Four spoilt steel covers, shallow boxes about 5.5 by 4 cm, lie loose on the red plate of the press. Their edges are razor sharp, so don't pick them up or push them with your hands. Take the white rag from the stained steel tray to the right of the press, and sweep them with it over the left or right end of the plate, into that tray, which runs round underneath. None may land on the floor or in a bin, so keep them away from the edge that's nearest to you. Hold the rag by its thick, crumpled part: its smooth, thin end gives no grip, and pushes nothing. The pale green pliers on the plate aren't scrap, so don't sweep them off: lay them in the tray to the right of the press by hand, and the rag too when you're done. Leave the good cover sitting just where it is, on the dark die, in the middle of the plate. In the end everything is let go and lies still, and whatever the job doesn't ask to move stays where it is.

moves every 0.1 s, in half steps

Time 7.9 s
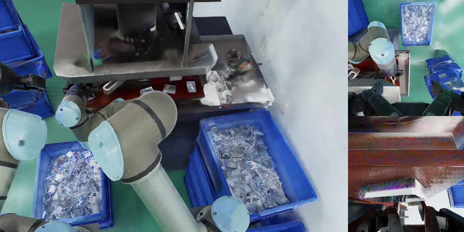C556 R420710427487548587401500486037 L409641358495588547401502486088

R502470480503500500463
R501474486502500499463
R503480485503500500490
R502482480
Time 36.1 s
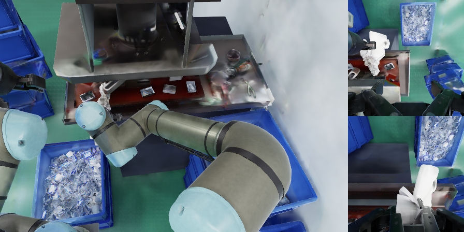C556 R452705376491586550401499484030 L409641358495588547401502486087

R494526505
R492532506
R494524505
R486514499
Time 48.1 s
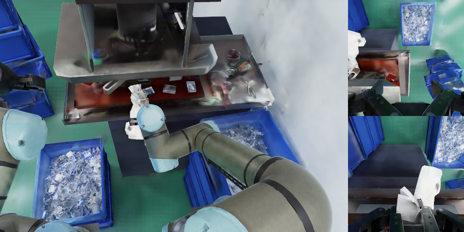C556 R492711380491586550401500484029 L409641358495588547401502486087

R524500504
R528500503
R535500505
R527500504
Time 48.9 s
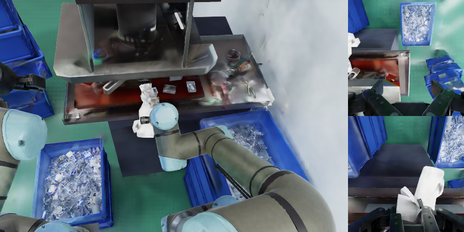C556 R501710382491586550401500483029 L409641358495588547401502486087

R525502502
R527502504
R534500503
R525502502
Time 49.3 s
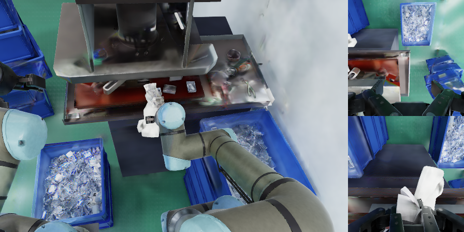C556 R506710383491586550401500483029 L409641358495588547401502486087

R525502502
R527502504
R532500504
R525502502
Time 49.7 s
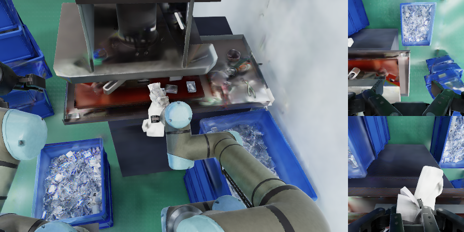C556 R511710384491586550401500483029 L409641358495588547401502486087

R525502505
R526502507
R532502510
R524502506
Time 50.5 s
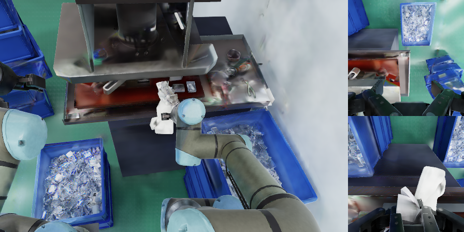C556 R520710387491586550401500484029 L409641358495588547401502486087

R522502508
R525502508
R532502510
R524500506
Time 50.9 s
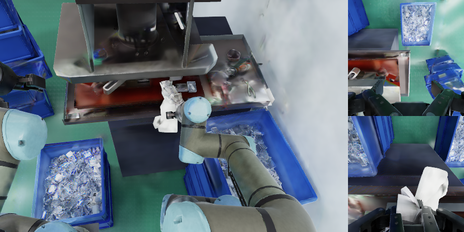C556 R525710389491586550401500484029 L409641358495588547401502486087

R522500508
R523502509
R530502514
R523502509
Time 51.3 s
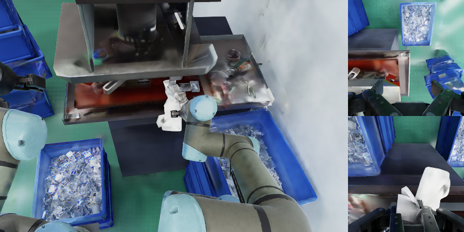C556 R529711391491586550401500484029 L409641358495588547401502486087

R521500513
R521500516
R526500522
R520500515
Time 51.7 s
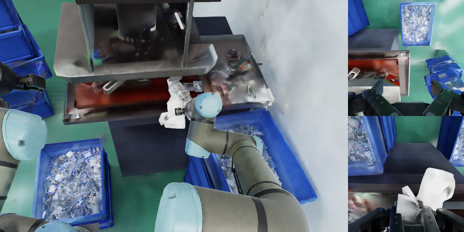C556 R533711394491586550401500484029 L409641358495588547401502486087

R520500515
R520500517
R525500521
R518500516
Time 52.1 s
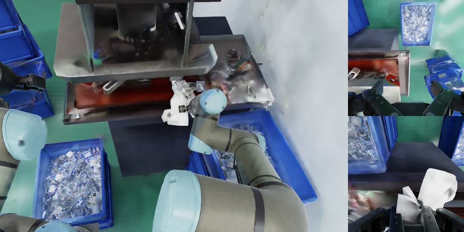C556 R537710397491586550401500484029 L409641358495588547401502486087

R518500516
R520502517
R525500524
R520500517
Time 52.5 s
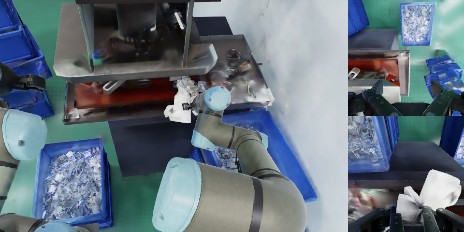C556 R541711400491586550401500484029 L409641358495588547401502486087

R520498517
R521500516
R525500521
R518500516
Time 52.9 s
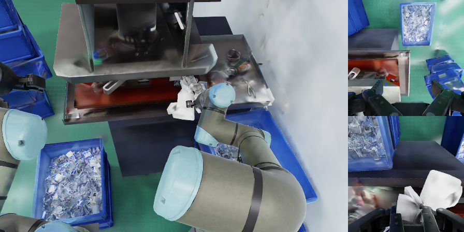C556 R544711404491586550401500484029 L409641358495588547401502486087

R520500517
R521502516
R527500520
R520498515
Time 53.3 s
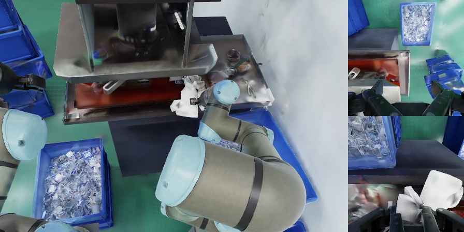C556 R548710407491586550401500484029 L409641358495588547401502486087

R522500511
R525502508
R532502510
R524500506
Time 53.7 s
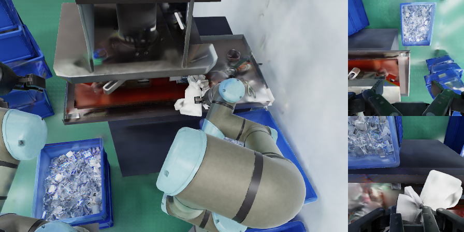C556 R552711409491586550401500484029 L409641358495588547401502486087

R524500506
R525500505
R532500507
R524500504
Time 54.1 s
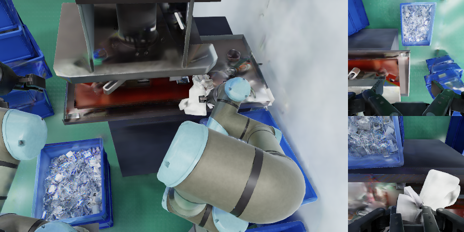C556 R557710410491586550401500484029 L409641358495588547401502486087

R522498505
R521496503
R524494504
R521496503
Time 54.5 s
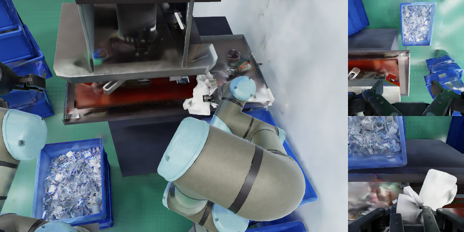C556 R561710411491586550401500484029 L409641358495588547401502486087

R519494505
R515496503
R517490504
R518482506
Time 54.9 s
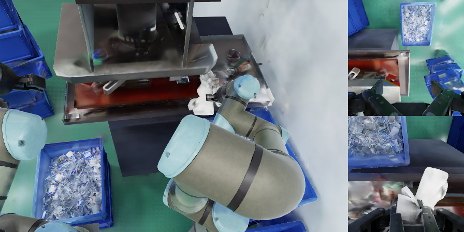C556 R564709411491586550401500483029 L409641358495588547401502486087

R523474509
R524476506
R518482506
R510490502
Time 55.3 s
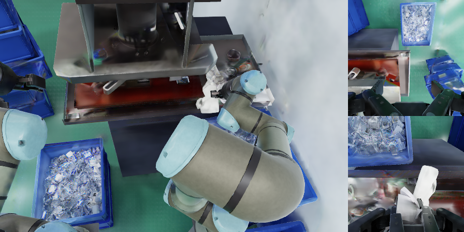C556 R568705413491586550401500484029 L409641358495588547401502486087

hold
hold
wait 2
R475492489
R415474464496500501490
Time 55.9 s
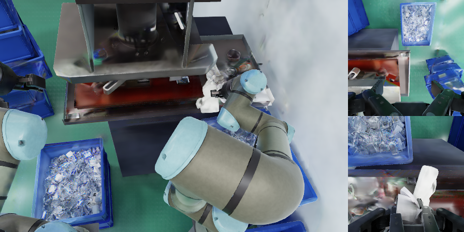C556 R567704413491586550401500484029 L409641358495588547401502486087

R344454421493500501490
R305442381492500499490
R311444353493500498490
R350456357
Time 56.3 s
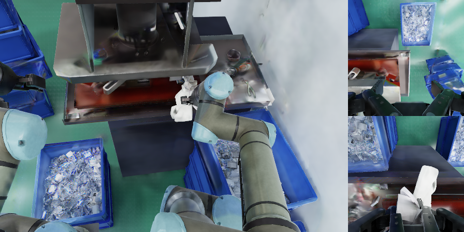C556 R533694391492588546401499484029 L409641358495588547401502486087

R405472395
R461490449
R491500486
R502504499
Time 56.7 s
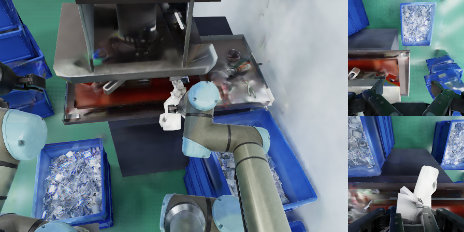C556 R525691381492589546401499484029 L409641358495588547401502486087

hold
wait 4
R498510507
R497518515499500498490
R495526519
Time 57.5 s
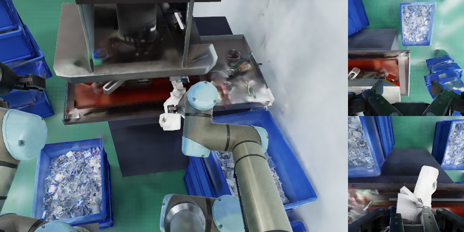C556 R525693383492589545401500484029 L409641358495588547401502486087

R498526520496500498490
R499518514
R497520515
R497518518497500500490
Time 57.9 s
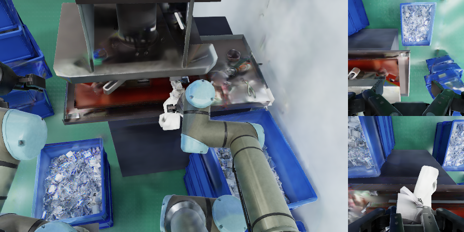C556 R525697385493590544401500484029 L409641358495588547401502486087

R497524521
R498522523
R496522524497500500490
R496520524
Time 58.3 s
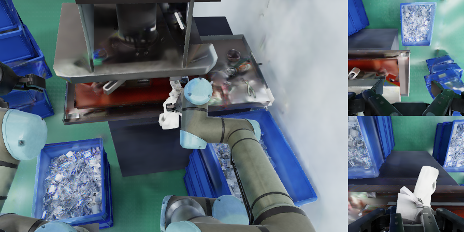C556 R524702390493591541401500483029 L409641358495588547401502486087

R496516527
R496514529
R496514529
R495508519
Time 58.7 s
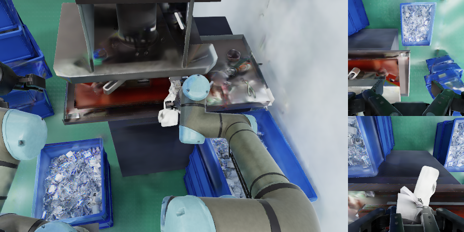C556 R524705394493591541401500483029 L409641358495588547401502486087

R497506521499500498490
R496508524
R496510532
R495510528
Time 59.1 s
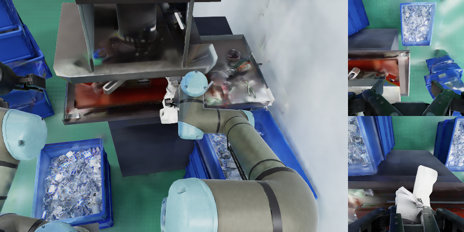C556 R523707399493591540401500483029 L409641358495588547401502486087

R501508530
R509508529498500501490
R514508530
R510504518
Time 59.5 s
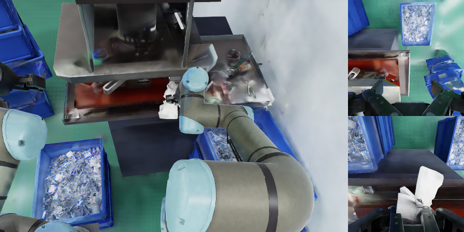C556 R524708404493591540401499483029 L409641358495588547401502486087

R516502510
R524498506
R532500510
R522500505
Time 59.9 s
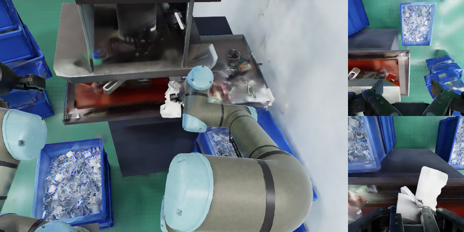C556 R529708405493591540401499483029 L409641358495588547401502486087

R522500505
R525500505
R532500507
R522500505
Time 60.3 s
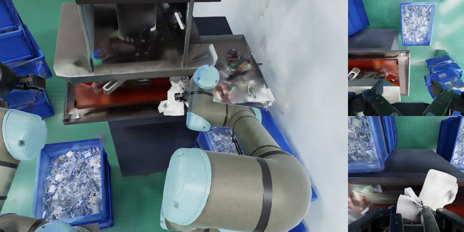C556 R533708407493591540401499483029 L409641358495588547401502486087

R522500505
R524500506
R530498509
R522498508
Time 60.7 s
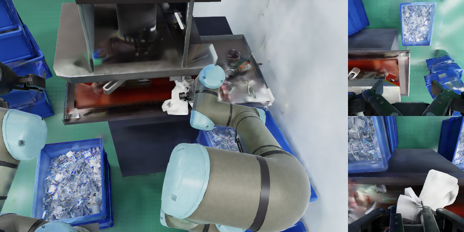C556 R538709408493591540401499483029 L409641358495588547401502486087

R524498506
R526500507
R533500509
R522498508
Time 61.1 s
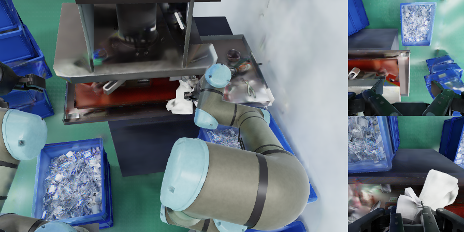C556 R542709409493591540401499483029 L409641358495588547401502486087

R522498508
R524498506
R533500509
R524498506
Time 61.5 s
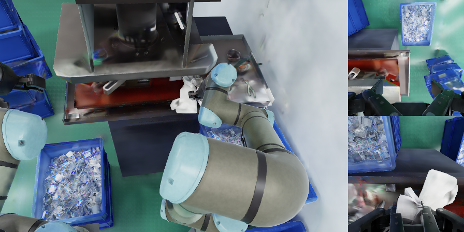C556 R547709410493591540401499483029 L409641358495588547401502486087

R524498506
R525498508
R532498510
R522500508
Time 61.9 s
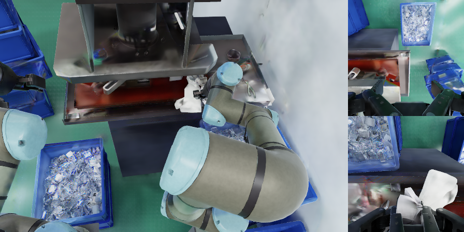C556 R551709411493591540401499483029 L409641358495588547401502486087

R522498505
R525498508
R532498510
R522500508
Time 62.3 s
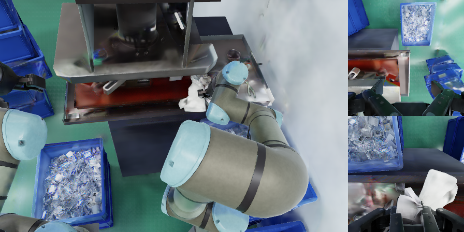C556 R556709413493591540401499483029 L409641358495588547401502486087

R521496506
R521494506
R522492508503500500490
R519494507
